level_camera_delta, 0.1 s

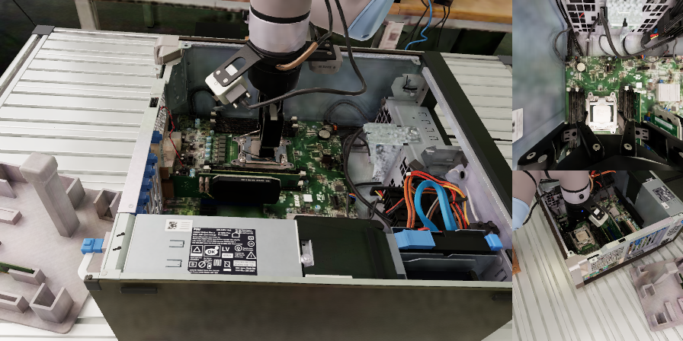R 51 436 476, 0 100 0, 2 0 -100, 64. Camera 492, 6 73 68, 100 -8 0

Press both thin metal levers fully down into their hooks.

R500503500500500500499
